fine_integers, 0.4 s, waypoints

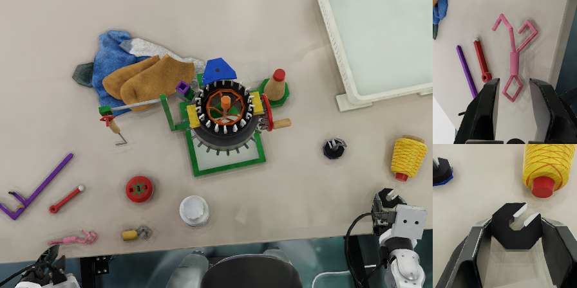R 201 -311 39, 85 -14 -50, -16 -99 1, 40. L 119 343 47, 72 -22 -65, -69 -16 -71, 26. Camera 90 39 927, 26 -1 -96, -4 -100 0
20138,-31074,3922,26396,-1978,15227,3994,11851,34303,4672,-18678,17554,-10572,2626

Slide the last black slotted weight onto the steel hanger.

26709,-21616,5448,28107,3663,16193,0,11879,34309,4672,-18662,17541,-10586,2732
